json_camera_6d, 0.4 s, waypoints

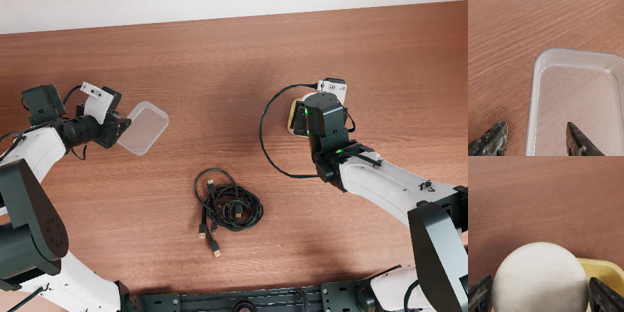R 189 -116 777, 8 -57 82, 99 14 0, 65. L -275 -91 809, 43 -31 85, 85 46 -26, 37. Camera 786, 0 -32 -95
{"right": {"position": [0.189, -0.116, 0.777], "rotation": [0.112, -0.812, -0.573, 0.990, 0.140, -0.005], "gripper": 0.065}, "left": {"position": [-0.275, -0.091, 0.809], "rotation": [0.311, -0.831, -0.462, 0.849, 0.461, -0.257], "gripper": 0.037}}

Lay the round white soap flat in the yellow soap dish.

{"right": {"position": [0.204, -0.108, 0.785], "rotation": [0.128, -0.815, -0.565, 0.984, 0.178, -0.032], "gripper": 0.061}, "left": {"position": [-0.279, -0.099, 0.806], "rotation": [0.306, -0.817, -0.489, 0.843, 0.471, -0.260], "gripper": 0.036}}
